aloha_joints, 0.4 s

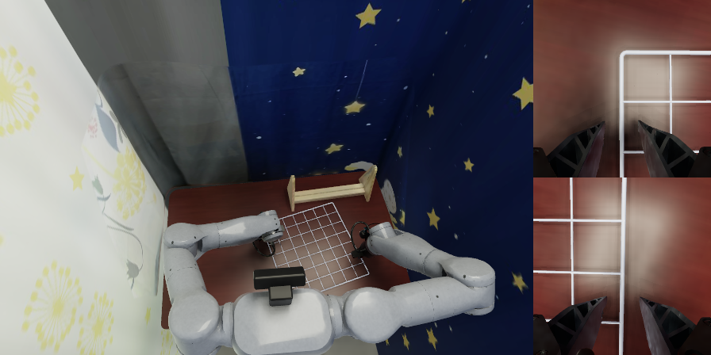R joints 10 -7 -53 -106 93 40 -11, 289 -376 26, 12 3 -99, 26 -97 0, 29. L joints 24 -69 11 -90 -144 -4 72, 390 12 26, 22 5 -97, 26 -97 1, 29. Camera -111 34 1286, 54 -3 -84, -7 -100 -1
[0.412, -1.207, 0.195, -1.574, -2.519, -0.074, 1.252, 0.37, 0.170, -0.127, -0.927, -1.843, 1.621, 0.697, -0.198, 0.36]

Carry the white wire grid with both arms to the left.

[0.395, -1.223, 0.245, -1.557, -2.543, -0.093, 1.214, 0.36, 0.148, -0.149, -0.936, -1.830, 1.631, 0.666, -0.198, 0.36]
